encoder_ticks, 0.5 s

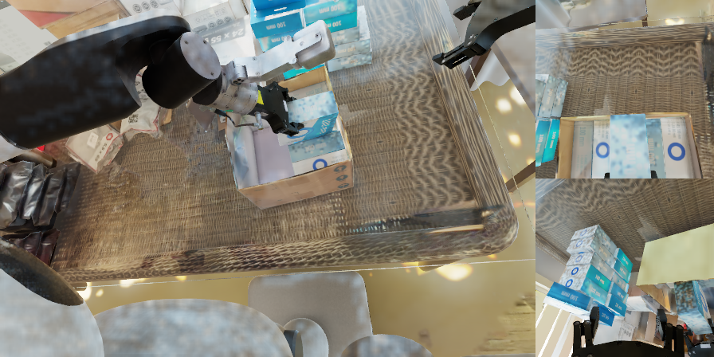R joints 134 82 -116 -85 -142 -29 -74, 470 -397 319, 47 44 -77, -83 51 -22, 69. L joints -123 6 113 -86 -99 49 -12, 430 -130 249, 27 -39 -88, -96 -14 -23, 45. Camera 107 -211 718, 37 25 -89, -2 -96 -28
3569,2979,730,1086,427,1713,1210,69,647,2112,3329,1068,920,2603,1910,45

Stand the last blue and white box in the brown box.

3569,2979,730,1086,427,1713,1210,69,695,2064,3385,1294,1023,2577,1583,0
